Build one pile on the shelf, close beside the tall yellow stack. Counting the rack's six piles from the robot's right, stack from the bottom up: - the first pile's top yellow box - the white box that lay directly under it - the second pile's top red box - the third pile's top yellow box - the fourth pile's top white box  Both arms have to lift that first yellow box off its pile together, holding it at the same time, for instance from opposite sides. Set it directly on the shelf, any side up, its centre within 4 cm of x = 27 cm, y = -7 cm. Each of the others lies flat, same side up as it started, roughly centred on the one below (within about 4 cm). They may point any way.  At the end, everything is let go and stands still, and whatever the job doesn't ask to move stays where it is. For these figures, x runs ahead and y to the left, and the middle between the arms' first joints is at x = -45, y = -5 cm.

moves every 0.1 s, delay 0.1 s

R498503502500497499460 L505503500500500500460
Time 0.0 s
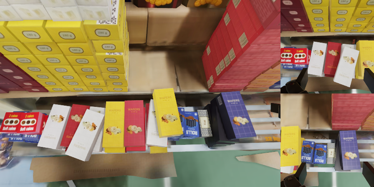C567 R588591279500589546600498504088 L406590274500589546600499501088

R495505504499493498460 L510506500500500499460
R493508506499491498460 L514508500500500499460
R492508506499490498460 L514508499500500499460
R493508507500491498460 L515508499500500500460
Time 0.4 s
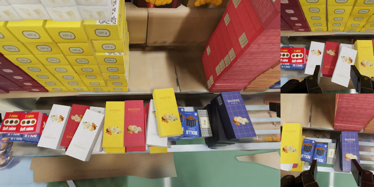C567 R586592281498589545599496512052 L410592274501589546600498501047

R493508506500491497460 L513508499499499500460
R493508506500491497464 L513508500499499499473
R493508506499491497479 L513508500500499499490
R492508506499490498493 L515509500
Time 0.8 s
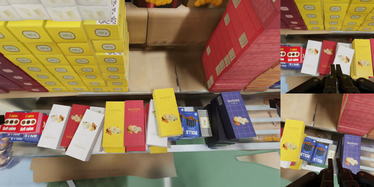C567 R584595283496589545597493523004 L414595273501589545600498501002

R493508506499491498500 L515508500
R493507506500491498500 L513508500499500499500
R493508506500491498500 L513508500
R493508506500491498500 L514508500
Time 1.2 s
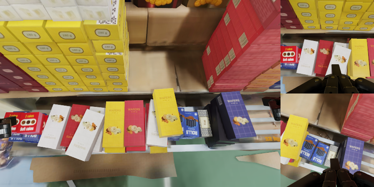C567 R581598285493590543594491534001 L420598273502589545600497502000

R493508506500490498500 L514509499
R493508506500490497500 L514508499
R493508506500491498500 L513508499500499499500
R493508506500491498500 L514508500
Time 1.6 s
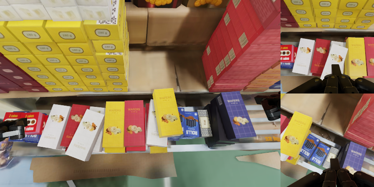C567 R579600287491590542588488545001 L425601273502589545600496502000

R493508506500491498500 L513508500
R493508506500490498500 L514508500
R492508506500491498500 L514508500500500499500
R493507506500491498500 L514508499
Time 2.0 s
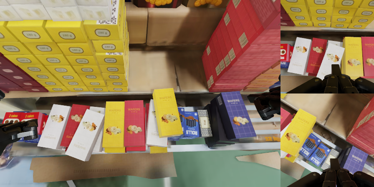C567 R576603289488590541582486555001 L429604273503589545600496502000

R493508506500491498500 L513508499
R493508506500491498500 L514508499
R493509506501491498500 L514508500500499499500
R493508506501490498500 L515508500
